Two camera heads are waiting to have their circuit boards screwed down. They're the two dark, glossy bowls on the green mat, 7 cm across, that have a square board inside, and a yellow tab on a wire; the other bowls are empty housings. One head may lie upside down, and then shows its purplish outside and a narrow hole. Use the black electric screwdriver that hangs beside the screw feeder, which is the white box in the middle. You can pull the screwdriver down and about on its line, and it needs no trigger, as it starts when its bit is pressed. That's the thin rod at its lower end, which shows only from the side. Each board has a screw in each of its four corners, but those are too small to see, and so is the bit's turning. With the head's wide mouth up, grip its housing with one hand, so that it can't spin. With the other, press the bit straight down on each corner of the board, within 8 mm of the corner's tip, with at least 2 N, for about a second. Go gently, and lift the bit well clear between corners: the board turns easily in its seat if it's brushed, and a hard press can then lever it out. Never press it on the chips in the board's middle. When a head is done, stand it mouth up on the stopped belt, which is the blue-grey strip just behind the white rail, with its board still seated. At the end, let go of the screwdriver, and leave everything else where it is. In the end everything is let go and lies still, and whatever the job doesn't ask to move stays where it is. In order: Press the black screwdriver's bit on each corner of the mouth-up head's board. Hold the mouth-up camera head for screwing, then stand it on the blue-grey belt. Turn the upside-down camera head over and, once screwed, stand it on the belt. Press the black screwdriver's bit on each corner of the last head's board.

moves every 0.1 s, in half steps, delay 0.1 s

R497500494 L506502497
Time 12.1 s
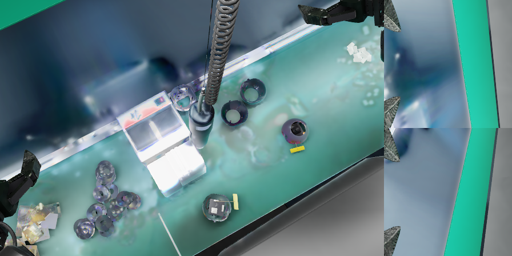C577 R562692381435556551562502578095e593651263 L396693287482559579597500523095e470654180

R494500490500496500500 L515502495500502500500
R485500471501490503500e530496483 L538508485502508501500e500490452
R477500455501484503500e541496473 L561512477503514499500e503482430
R491508460499488497500 L550518473498512499500
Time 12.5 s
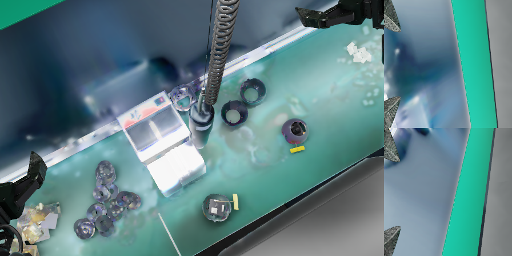C577 R560691378431554548559503581095e595650261 L401694286485558580598499519095e471653176

R485504462500488500500 L551516476500510500500
R476500454502484501500 L561512477502512501500e504478440
R476502449502484501500e540490474 L568518474501514498500e498472435
R476504449499484502500e544488475 L566520469498516499500
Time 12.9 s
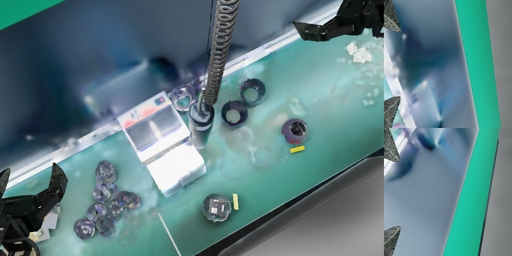C577 R555691369426553542550503586095e600650257 L412696281491557582599499511095e473649165

R482508446498482499500 L568520470500514500500
R479504449500484500500 L566516473500514500500
R476502449502484501500 L567518471501514498500e496468447
R474502448501484503500e532488479 L569516472501514498500e490464446
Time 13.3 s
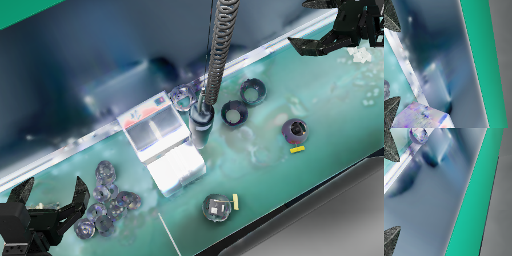C577 R551691360422553533540503591095e606649252 L425699276500556583600499501095e476645155

R476504449499486502500e535486483 L566522469498514499500
R481506448500484500500 L569518472501514498500
R475502447501482503500 L569516472500514500500
R478502450501484503500 L565518470500514500500e495470465
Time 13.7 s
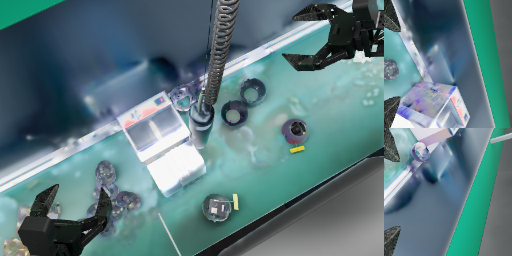C577 R546691350417551524530503595095e610647249 L438702271508555583600499491095e476639147

R477502452502484501500e523488488 L567516471501514498500e489470466
R474502448500484500500e527488490 L569520468500514500500
R479502449500484500500 L567520471501514498500
R476500449501484503500 L567518471501514498500
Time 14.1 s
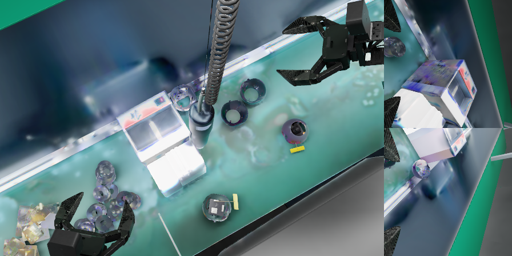C577 R541691340415550515519503598095e613645246 L452705266516554583598499481095e476634141

R476502449501482503500 L567518471500514500500
R476502449499484502500 L567518471501514498500
R477502452499484502500 L564518472501514498500
R474500448501482503500e516490496 L568518470500514500500e495482485
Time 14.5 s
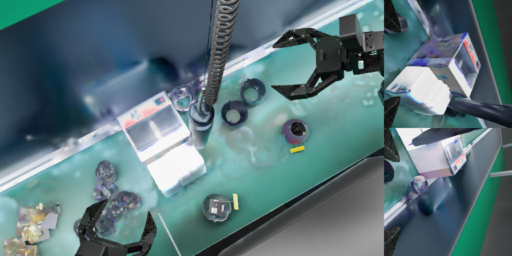C577 R536691330412548505508503600095e614645244 L465708261524553581596500472095e477631138

R477500452501484503500e516490496 L567516471500512500500e495484485
R478502450502484501500 L567516471499514497500
R475500447502484501500 L569516472501514498500
R476500449499484502500 L564516472500514500500
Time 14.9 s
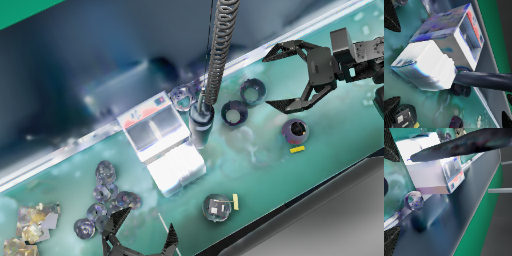C577 R530691320412546496496502600095e616643243 L478711255532552579593500463095e477628135

R478502450499484502500 L567518471501514498500
R476500449501484503500 L566516473501514498500
R478500450501484503500 L563516474501512498500
R487500470502490501500 L537508484500508500500
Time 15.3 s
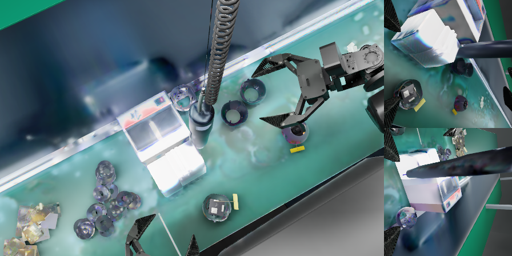C577 R526691311412545486485501599095e617643242 L491714250540551576589500454095e477627135

R488500477500492500500 L529508485500506500500
R487500474500492500500 L531508486500506500500
R487500474502492501500 L534510485500506500500
R491500479502492501500 L528506491501506498500
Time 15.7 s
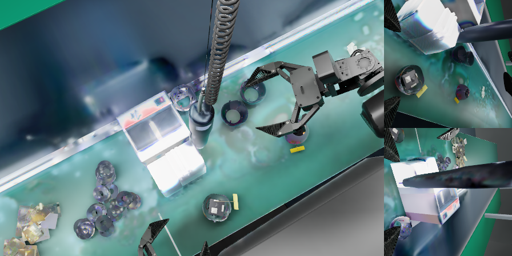C577 R523691305412544481480501598095e617643242 L498716247544551574586500449095e478627134

R492500482500494500500 L523504492
R495500485500494500500 L517504494500504500500
R494500487 L515502495
R495500488 L515502495502504501500
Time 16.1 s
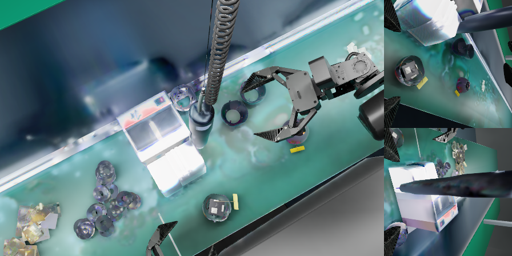C577 R521691302413544478476501597095e617643242 L502717245546551573585500447095e478627134

R496500491500496500500 L512502495
R496500491 L509504496
R496500491 L509502496500502500500
R499500495 L508502498
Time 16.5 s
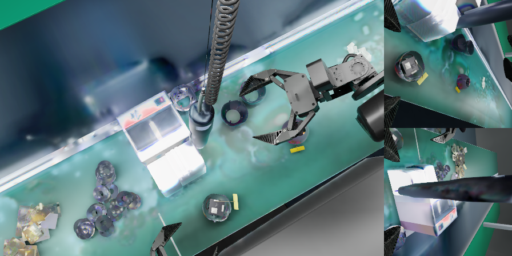C577 R521691300413544476474501597095e617643242 L505717244547550572584500445095e478627134

hold
hold
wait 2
R490506497 L501508505
R482512495 L506516510
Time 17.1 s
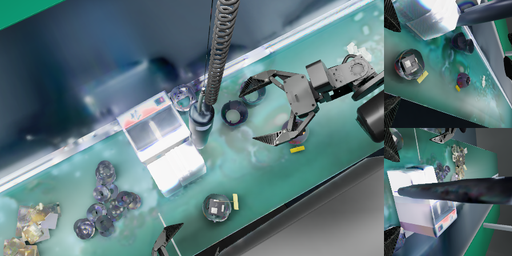C577 R520692300414544476474500596095e616643241 L505718244548550572583500445095e478627135

R463524488 L514534524
R447532484 L521550535
R446530481 L520548534
R445528483499498502475 L523540541
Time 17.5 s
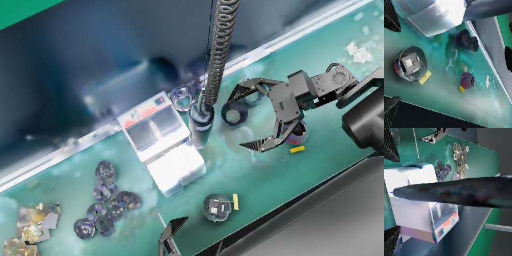C577 R513697297414545476474500596095e613645242 L508725248548551572583500444095e480633140

R442530485499498502475e479512520 L529538551
R443526486501500503478e484508523 L530532549e495536545
R457522487500498500489 L523526541e488528537
R465520489 L521522532
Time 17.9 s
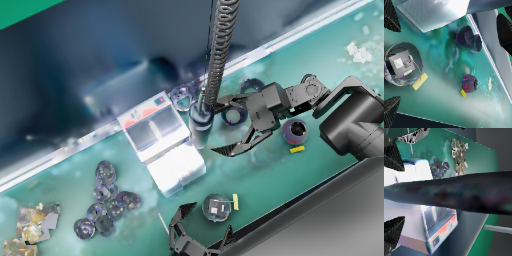C577 R502702294413544476473500596071e608648244 L514733257548550572584500445095e481640148

R477510496500500500460 L511512520500500500460
R491502500500500500460 L504502509500500500460
R501500503500500500460 L499502502500500500460
R501500503500500500460 L499500502500500500472
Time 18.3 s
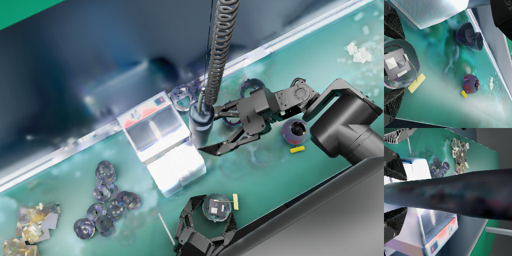C577 R498704292414544475473500596041e606648245 L516735260548550572583500445073e481643152

R501500503500500500463 L500500500500500500477
R501500503500500500463 L500500500500500500477
R499500502500500500463 L500500500500500500477
R506498497
R513494494
R530482476e544480488 Le481500501
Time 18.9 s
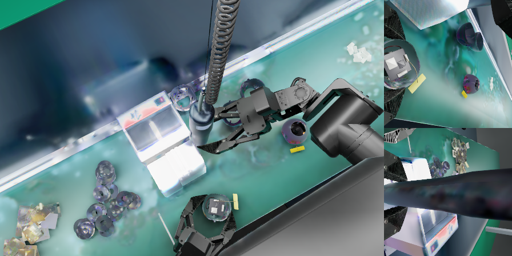C577 R499704293414544476473500596037e607648244 L516735260548550572583500444071e480643152

R546472459e559470474 Le477500501
R540482463
R535486458
R537480447
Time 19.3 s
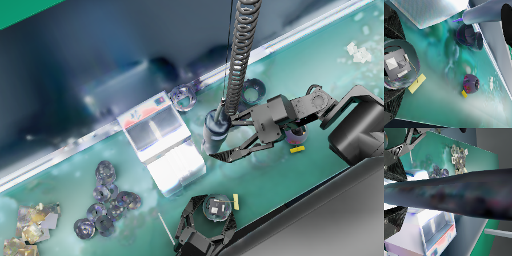C577 R505700287414544476473500596037e615644240 L516735260548550572583500444071e478643152

R538480441
R526492434
R517500434500498500490 Le480500503
R511504437 Le480500503
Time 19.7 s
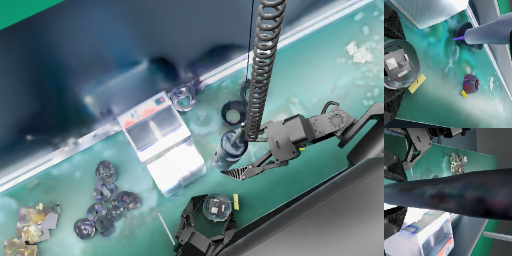C577 R511697276413544476473500596037e621638232 L516735260548550572583500445071e478643152

R506502462
R501506470
R497510473
R497512468
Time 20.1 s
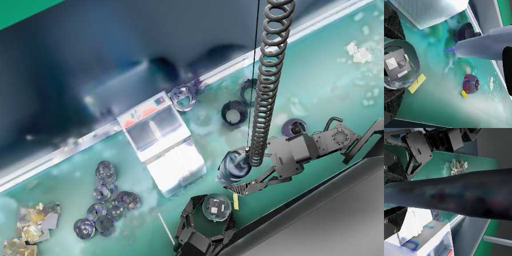C577 R512698269414544475472499596037e623636227 L516735260548550572583500444071e476643152

R500512475
R500510479
R501510482
R499508481
